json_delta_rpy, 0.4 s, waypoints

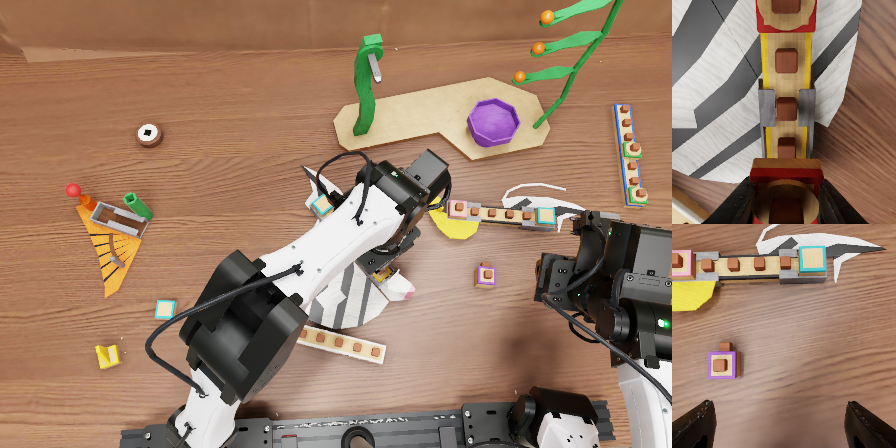R 212 -294 176, 48 -9 -87, -18 -98 0, 63. L 279 -35 90, 0 0 -100, 58 -82 0, 30. Camera 44 46 888, 34 -2 -94, -6 -100 0

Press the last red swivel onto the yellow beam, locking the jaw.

{"right": {"position": {"x": -0.1, "y": 1.0, "z": -0.3}, "rotation": {"roll": 0.2, "pitch": 0.4, "yaw": 0.0}, "grip": 0.68}, "left": {"position": {"x": -5.0, "y": 0.4, "z": -14.3}, "rotation": {"roll": 0.3, "pitch": 0.3, "yaw": -0.3}, "grip": 0.00}}
